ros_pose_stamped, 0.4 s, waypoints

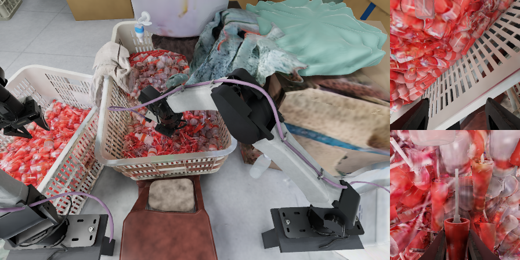R 373 72 268, 33 2 -94, 84 -47 29, 18. L 290 481 378, -6 -12 -99, 48 -87 8, 49. Camera -77 13 912, 56 -5 -82, -4 -100 3
right_pose: {position: {x: 0.3734, y: 0.0715, z: 0.2676}, orientation: {x: 0.843, y: 0.511, z: 0.149, w: 0.079}}
right_gripper: {position: 0.0176}
left_pose: {position: {x: 0.2896, y: 0.4810, z: 0.3781}, orientation: {x: 0.967, y: 0.247, z: -0.043, w: 0.050}}
left_gripper: {position: 0.0492}

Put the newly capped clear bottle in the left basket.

right_pose: {position: {x: 0.3431, y: 0.0711, z: 0.3485}, orientation: {x: 0.776, y: 0.571, z: 0.178, w: 0.201}}
right_gripper: {position: 0.0000}
left_pose: {position: {x: 0.2878, y: 0.3899, z: 0.4360}, orientation: {x: 0.984, y: 0.138, z: -0.043, w: 0.103}}
left_gripper: {position: 0.0503}
